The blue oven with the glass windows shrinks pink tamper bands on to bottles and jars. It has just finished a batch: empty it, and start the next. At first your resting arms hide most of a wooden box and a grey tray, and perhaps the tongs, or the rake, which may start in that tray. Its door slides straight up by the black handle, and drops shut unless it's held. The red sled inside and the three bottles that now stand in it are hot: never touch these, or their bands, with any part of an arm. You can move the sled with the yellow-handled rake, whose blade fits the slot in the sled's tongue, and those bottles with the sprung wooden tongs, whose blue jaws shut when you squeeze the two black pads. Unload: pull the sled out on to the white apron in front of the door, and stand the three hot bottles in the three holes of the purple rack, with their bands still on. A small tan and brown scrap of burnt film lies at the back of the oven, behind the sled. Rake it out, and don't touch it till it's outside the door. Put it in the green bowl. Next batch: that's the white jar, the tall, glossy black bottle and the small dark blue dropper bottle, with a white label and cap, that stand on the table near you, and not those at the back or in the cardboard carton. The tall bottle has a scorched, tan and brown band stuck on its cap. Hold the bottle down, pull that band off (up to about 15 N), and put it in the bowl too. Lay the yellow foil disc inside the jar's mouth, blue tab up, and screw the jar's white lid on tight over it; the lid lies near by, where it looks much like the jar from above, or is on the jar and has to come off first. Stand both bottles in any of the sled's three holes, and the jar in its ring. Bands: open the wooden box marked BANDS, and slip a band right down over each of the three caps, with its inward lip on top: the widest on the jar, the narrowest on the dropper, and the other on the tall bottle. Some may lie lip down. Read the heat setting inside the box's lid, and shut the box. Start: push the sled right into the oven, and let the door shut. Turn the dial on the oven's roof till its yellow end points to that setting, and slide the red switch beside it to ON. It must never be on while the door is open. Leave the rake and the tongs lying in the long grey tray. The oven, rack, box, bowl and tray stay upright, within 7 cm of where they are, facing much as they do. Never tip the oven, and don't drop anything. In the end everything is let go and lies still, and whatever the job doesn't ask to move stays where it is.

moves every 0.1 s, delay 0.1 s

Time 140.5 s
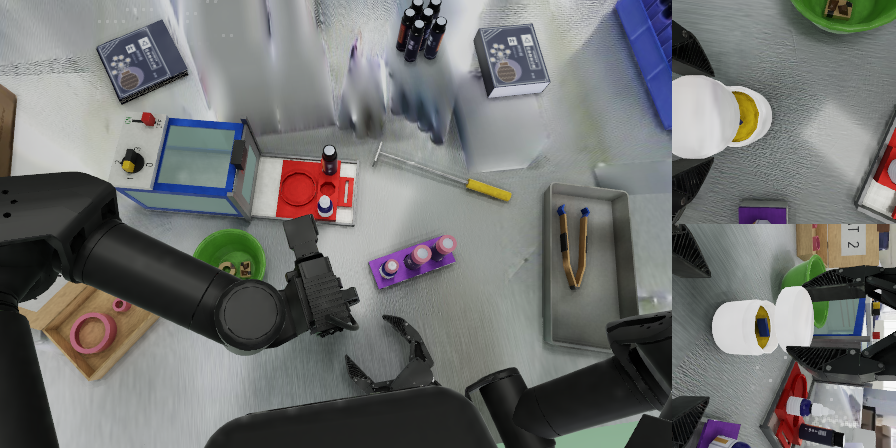C575 R509697252432534565570501572100e610626237 L493685260500600500595500531073e414598269

R490502504
R491501503501498500500
R492501503
R493501503
R492501502500499500500
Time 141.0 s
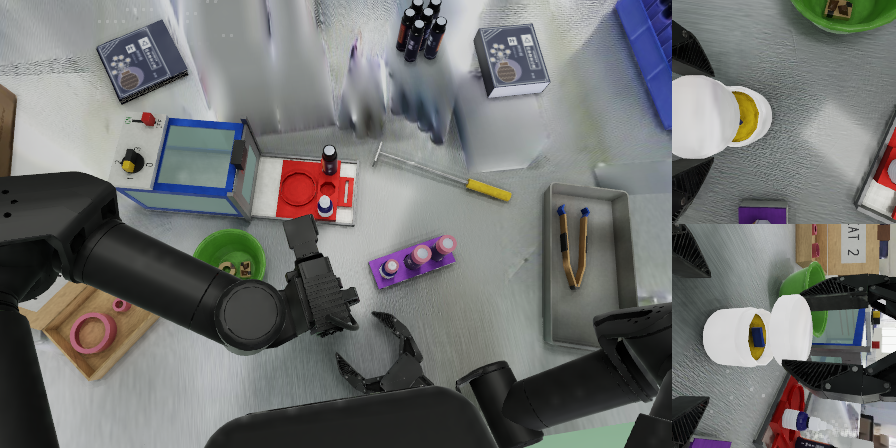C575 R504698253430533564568500574100e607628239 L493685260500600500595500531073e414598269

R493502502
R496500502
R498500502
hold
hold
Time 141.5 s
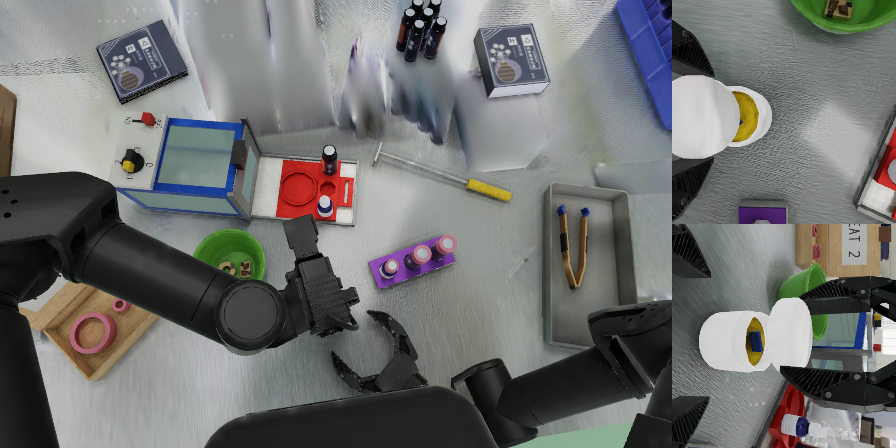C575 R502699254430533563567500574100e605629240 L493685260500600500595500531073e414598269

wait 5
R489503509 L500506501
R480506518500499501500 L500511501
R482503516 L499510500
R487504513 L499509499
R487506511 L500510500
R491503508 L500508500
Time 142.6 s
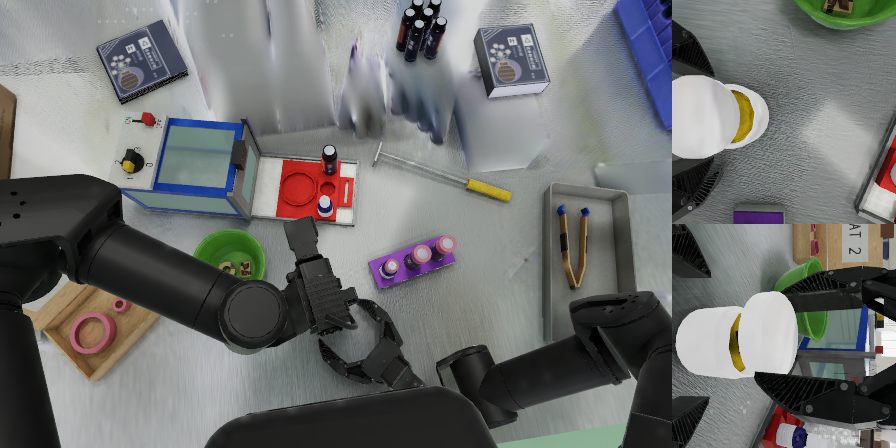C575 R494702261429533563566501575100e601631243 L493689260500600500595500531073e414599269

R493503507 L500503499
R493504507
R492503507
R493503506
R495502504
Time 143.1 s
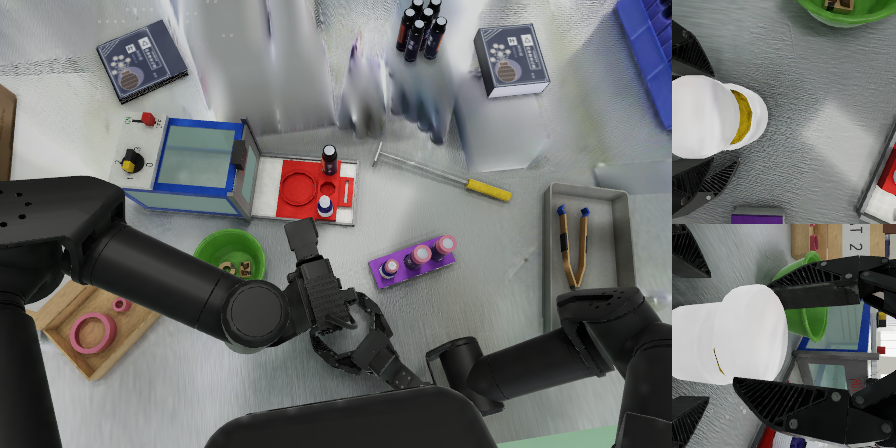C575 R491703264429533563566501575100e598633245 L493690260500600500595500531073e414600269

R496502504
R496502504
R495502505
R495502504e498503497
R497502502501500500493e500503496
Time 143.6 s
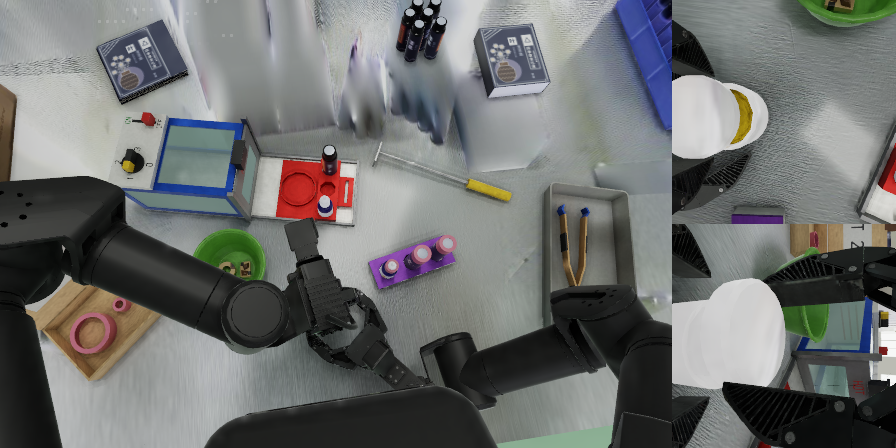C575 R488704266429532562566501575100e596634245 L493690260500600500595500531073e414600269

R500501500500501500493
R501501499500500499486
R501500500500500499486
R501500500500500500486
R501501499500500500486
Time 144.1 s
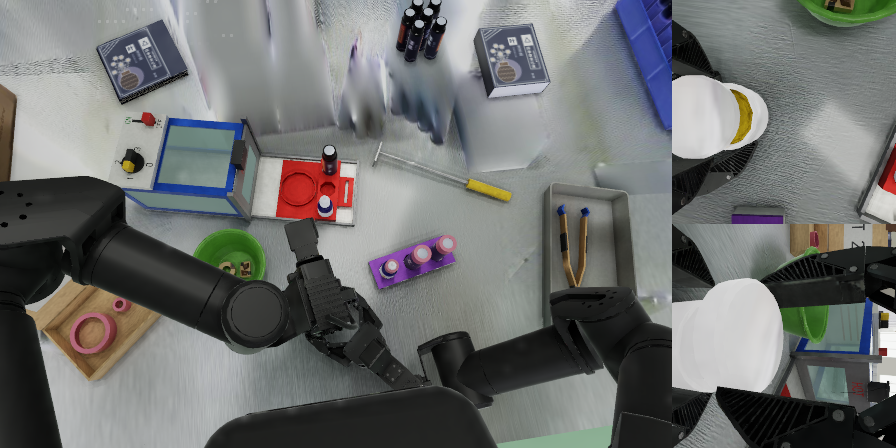C575 R488704266429532563566500575085e596634245 L493690260500600500595500531073e414600269

R501501499500500500486
R501501499500500500486
R501500499500500500486
R501501499500500500486
R501501499500500500493
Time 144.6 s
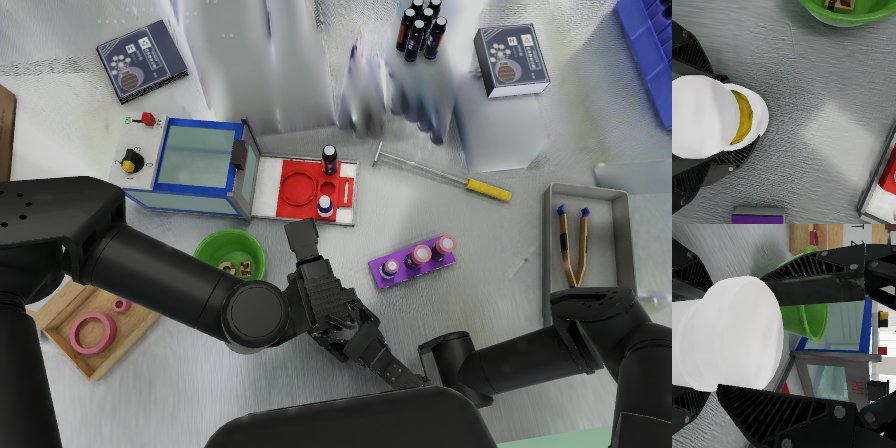C575 R488704266429532563566500575072e596634245 L493690260500600500595500531073e414600269

R501501499500500500493
R501501499500500499493
hold
hold
hold
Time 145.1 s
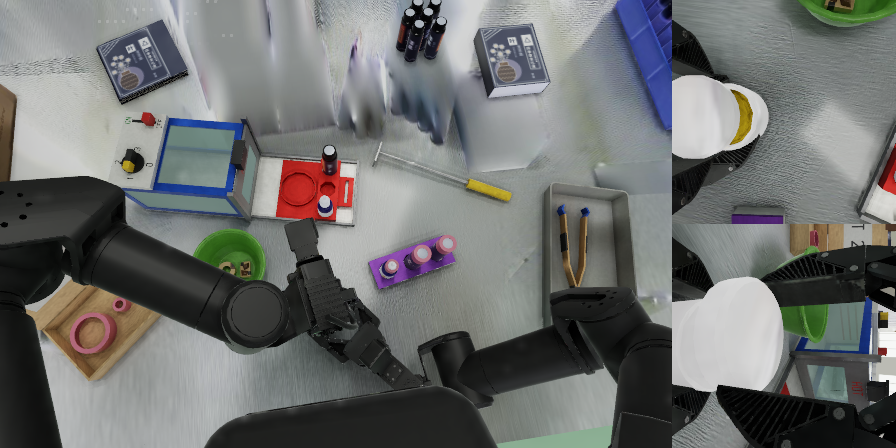C575 R488704266429532563566500575072e596634245 L493690260500600500595500531073e414600269

hold
L498501503
L497502506
L496503509
L496502510
L497503507
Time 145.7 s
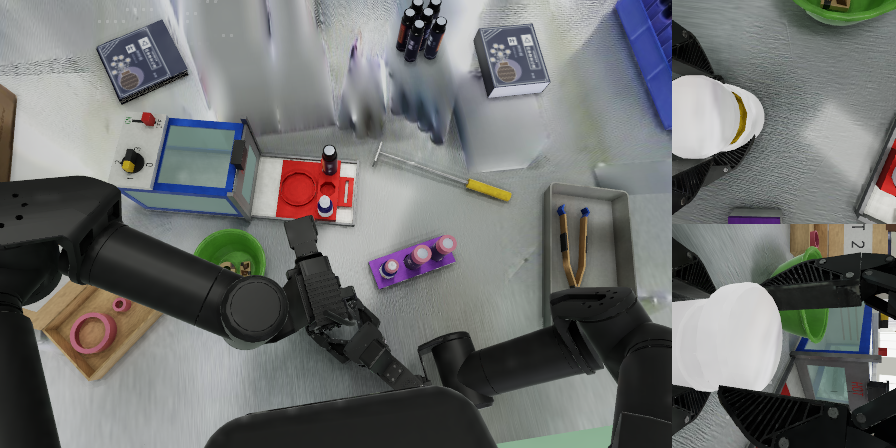C575 R488704266429532563566500575072e596634245 L492691262500600499595500531073e413600268

L499504504
L499505502
L499506501
L499507500
L500507500
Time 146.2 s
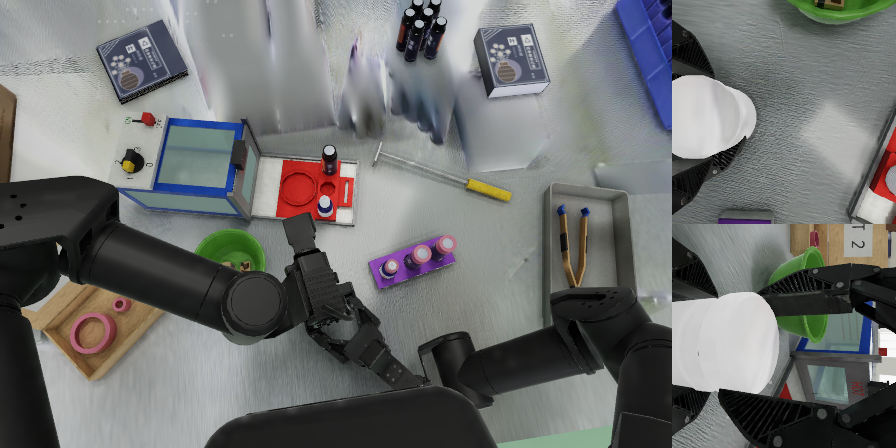C575 R488704266429532563566500575072e596634245 L492692263500600500595500531073e413600268

L500506500
L499506500
L499507500
L499507500
L499504500
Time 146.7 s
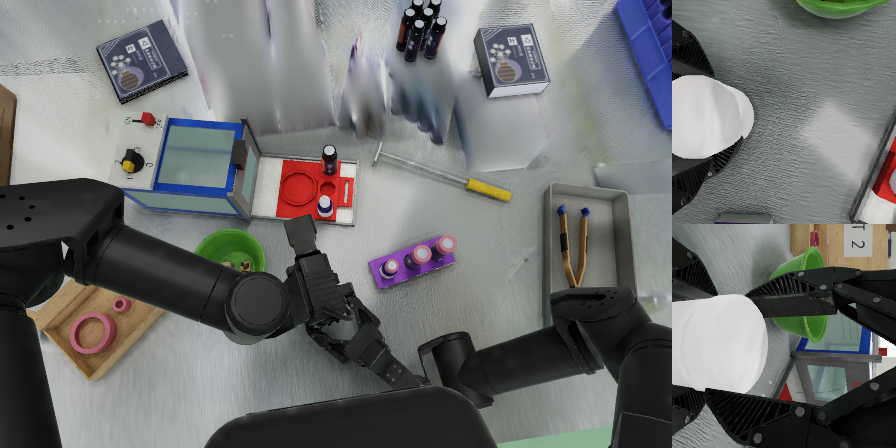C575 R488704266429532563566500575072e596634245 L492695263501600500595500531073e413601268

L499503500
L499503500
L499503500
L499503500
L499503500
L499503500
L499503500
L499503500
L499503500
L499503500
L499502500
L499502500
L499504500500505500490
L499505500500511500490
L499504500500516500490
L499504501500519500490
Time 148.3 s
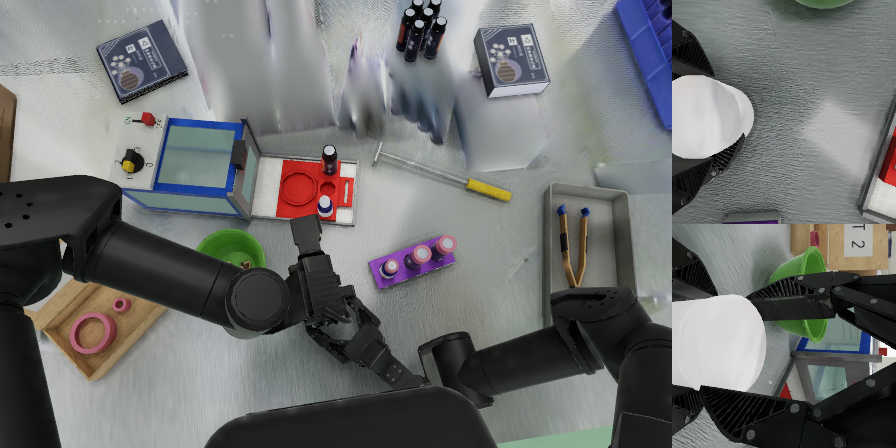C575 R488704266429532563566500575072e596634245 L492695263501600500598499521073e414600269

L499504501500520501490
L498504501500519501490
L498504501500519500490e503492503
L498504500500520500490e504493503
L498504500499519500490
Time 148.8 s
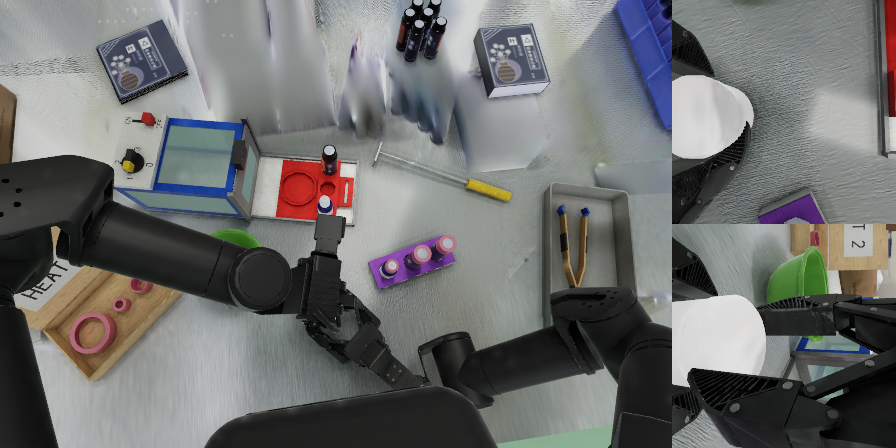C575 R488704266429532563566500575072e596634245 L493695263501600500598499481073e416593271

L498504501499519501490
L498504501500519501490
L498504501500520500490
L497504501500520500490
L497504501500519501490
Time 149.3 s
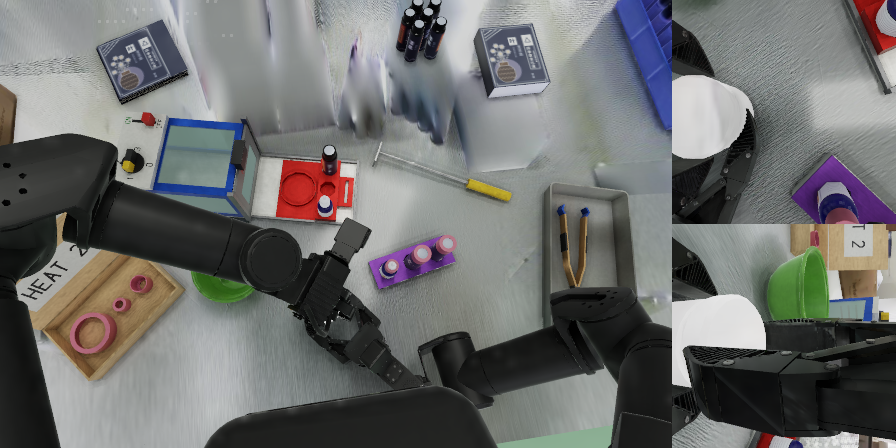C575 R488704266429532563566500575072e596634245 L493696263501600500585499447073e421588273

L497503500500518501490
L497502501500519501490e508499502
L497500501500520501490e507500502
L498500501500519501490
L498500501500519501490
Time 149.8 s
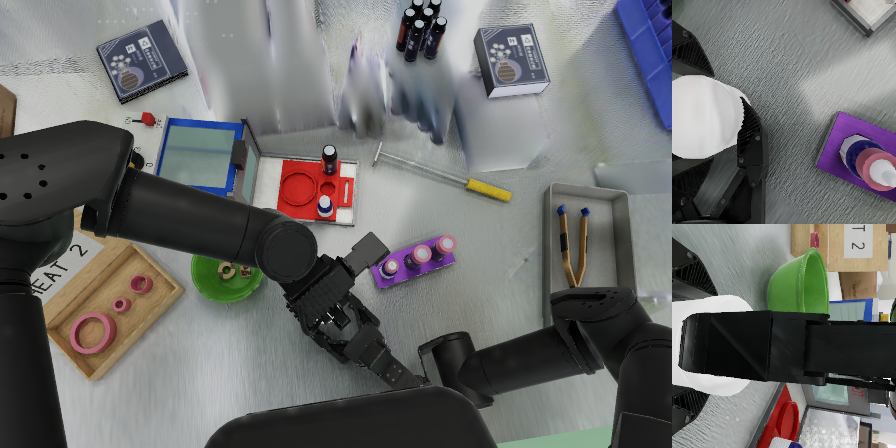C575 R488704266429532563566500575072e596634245 L493697263500600499562499422073e426586275

L498500501500520500490
L498500501500520500490e507502501
L498499502500519501490e506505501
L498500501500519501490
L498500501501519501490
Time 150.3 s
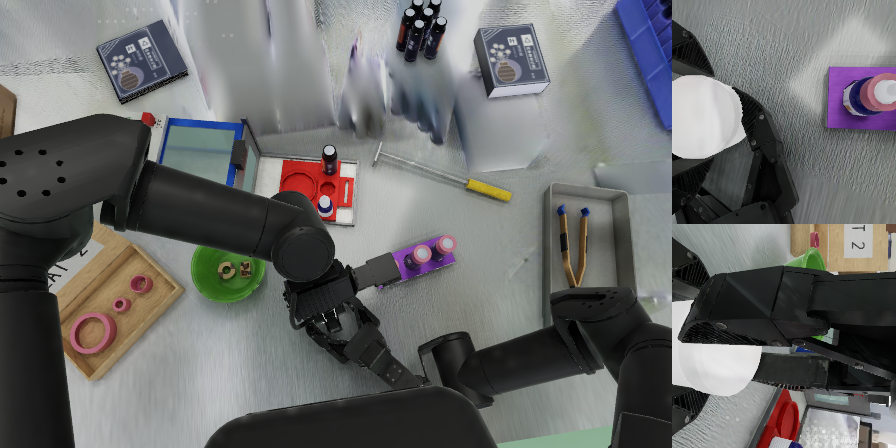C575 R488704266429532563566500575072e596634245 L493696262500600499534499406073e430586276

L497500501501519501490
L497500501500520501490e503506500
L497499502500520501490e501509500
L498500501500519501490
L497499500500519501490
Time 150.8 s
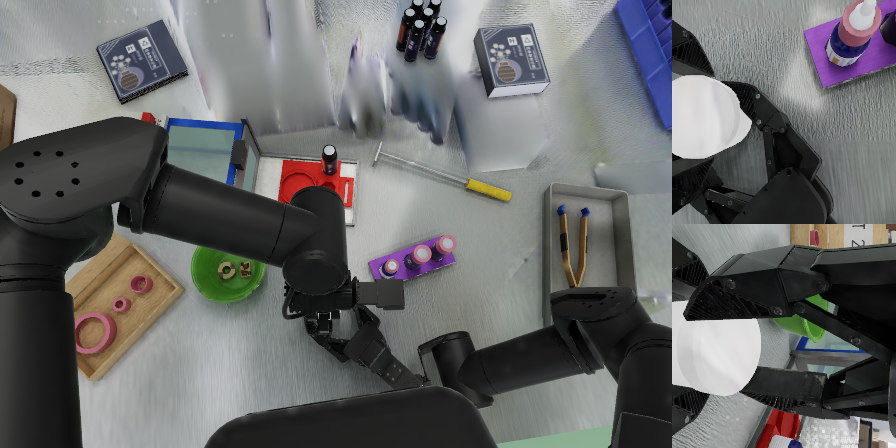C575 R488704266429532563566500575072e596634245 L493697263500600499496499400073e434587277

L497499501500520500490
L497499501500520500490
L497499501501520501490
L497499501501520501490
L497499501501520501490
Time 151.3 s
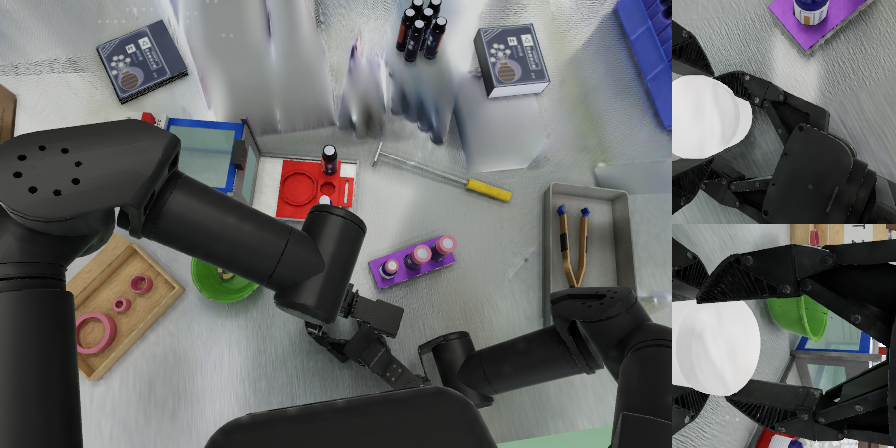C575 R488704266429532563567500575072e596634245 L493697262500600499464500407073e435585277

L496499502501519501490e501487500
L496499502501519501490e499489500
L497499502500519500490
L496499502500520501490
L496499503501520501490
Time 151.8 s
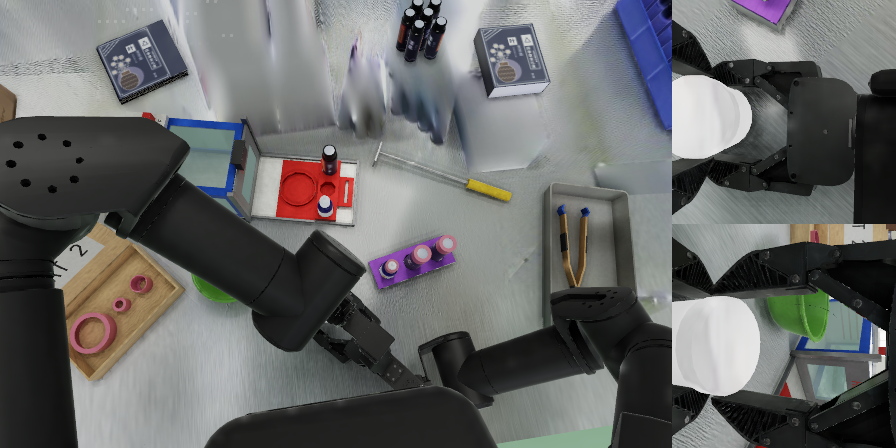C575 R488704266429532563566500575072e596634245 L493697262500600500431500428073e437577277

L496499503501519501490e497492499
L496499503501519501490e492497499
L497500502500519500490
L498500501500520500490
L498499502501520501490e497493499
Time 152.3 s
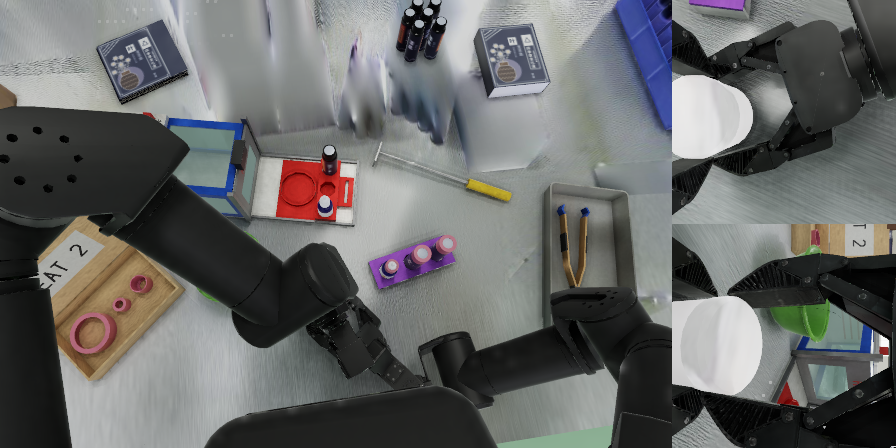C575 R488704266429533563566499575072e596634245 L493697262500600500411500454074e438572277

L498499503501519501490e493499499
R498498500 L498500501500518500490
R498498500 L498500500499520500490
L498500501500520500490e495498499
R499498501 L498500502500512500490e492504500
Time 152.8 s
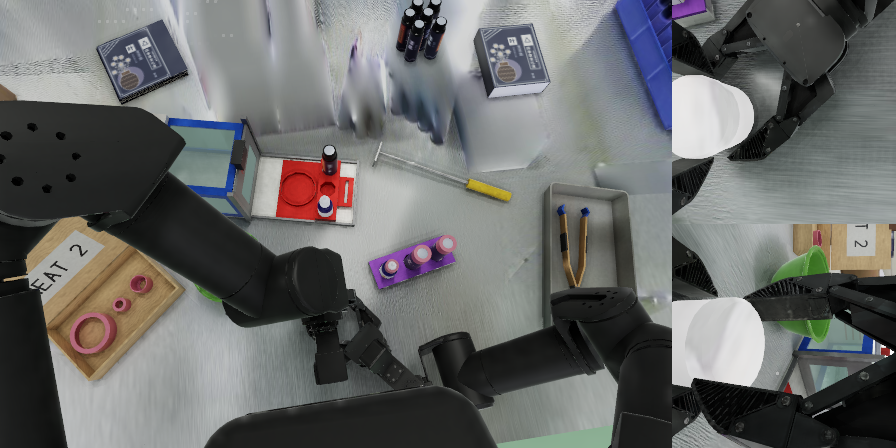C575 R488705266430533563566499575073e596634244 L492696262500600501400500492073e438568276

R499498500
R499498500
R499498500
R499498500
R499498500
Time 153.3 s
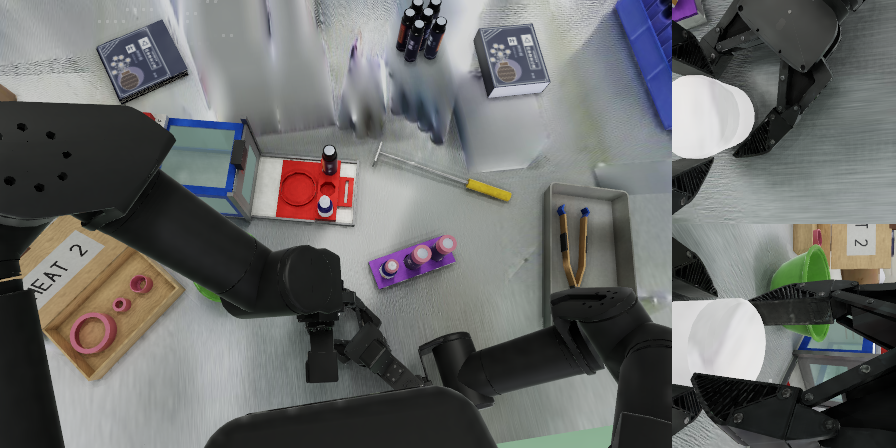C575 R488705266430533563567499575073e596634244 L492696262500600500400500494073e436569276

R499498500
R499498500
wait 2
R499499500500500501523
R499499500500500501523
R501501501499501500519
R502503502499501499508
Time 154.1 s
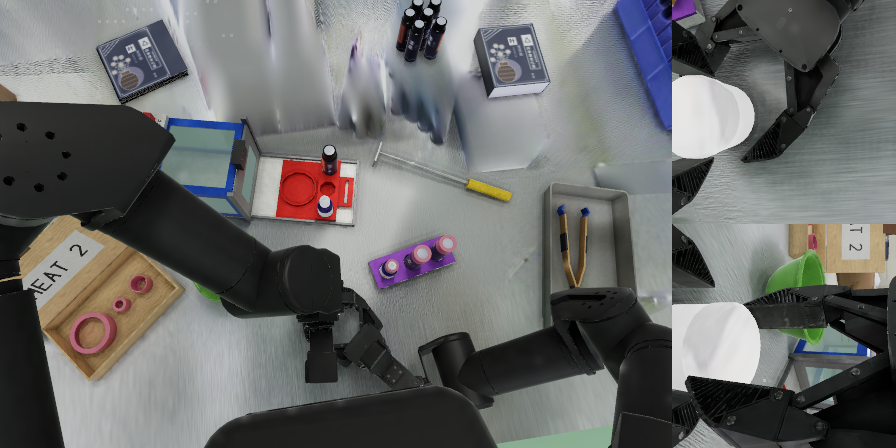C575 R488703266429532562566500575090e596634244 L492696262500600500400500495073e436569276

R502503503
R503504503
R503504503
R503504503
R508501498 L500493501501499500490
R513498494 L500487502
R524487484 L498476512500492500490e472498495
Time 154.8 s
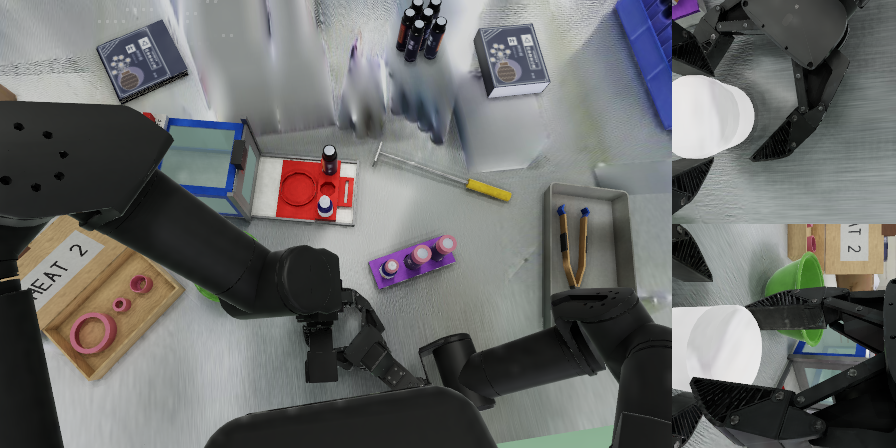C575 R488703264428532562566500575095e597634244 L491695263499600501400500493073e434568276

R532477477 L496469522500485500490e461499493
R523486485 L496477528500481498490
R510499497 L495488528500482498490
R503503504 L492494531501481499490
R503504503 L492496530501480499490
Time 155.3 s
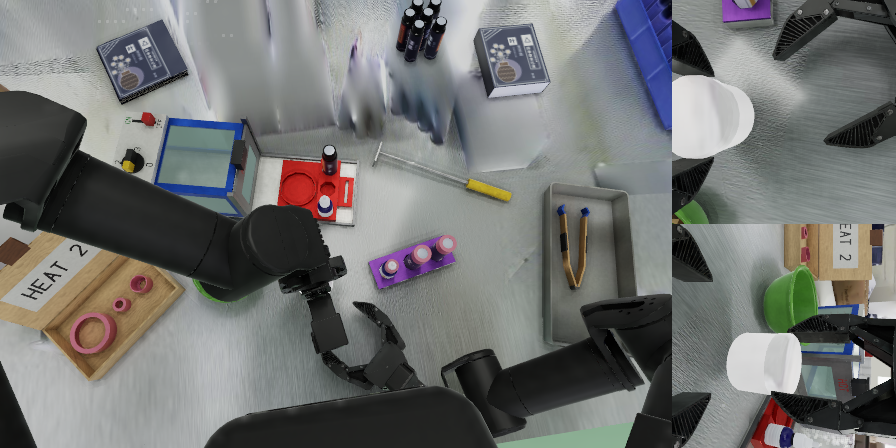C575 R496696257428532562566500575095e605629242 L486686276499600500407499462073e421568273

R503504503 L492496529500481499490e484511496
R503504503 L491496530500481500490
R503504503 L491497529500480499490
R503504503 L492497529501480499490
R502502502 L490497530501481499490
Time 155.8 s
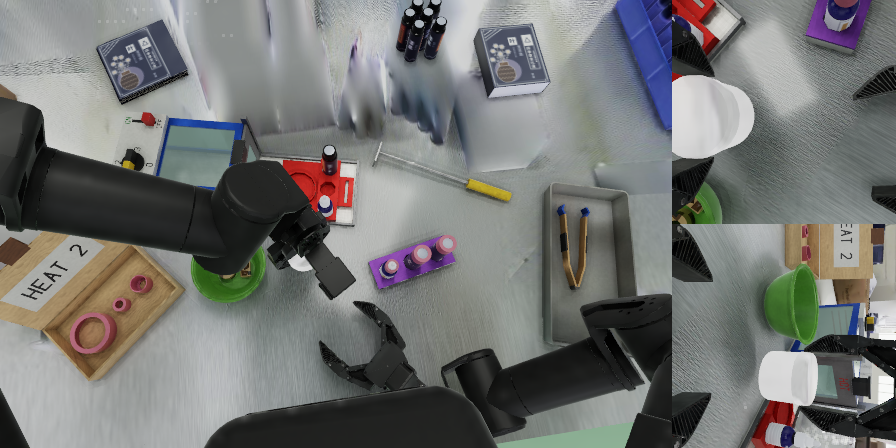C575 R496696258429532562566500575095e605629242 L481686289498600500424499435073e415572271

R501501501 L491497530500481499490
L490498530500480499490
L490498530501480499490
L492498530501481499490
L495498530501481499490
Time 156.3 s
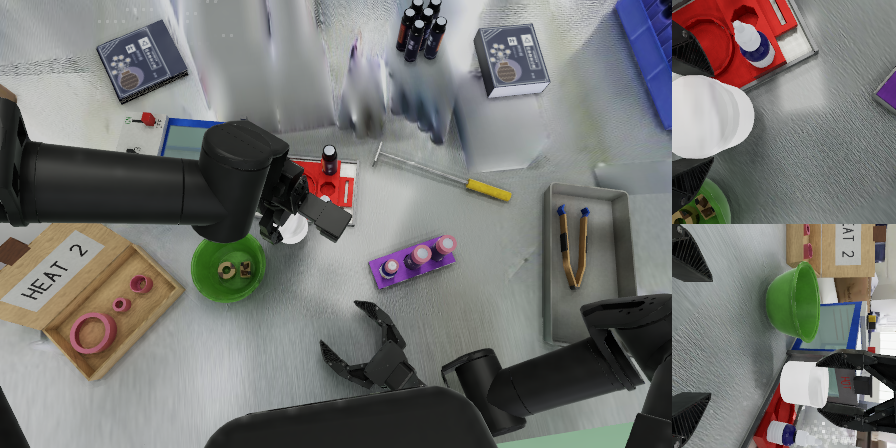C575 R497696258429533563566500575095e605629242 L473685305498600500455499411073e414577271

L500498531501481499490
L505498531500481499490
L509498531500481499490
L511498529501483499490
L510498519501489499490
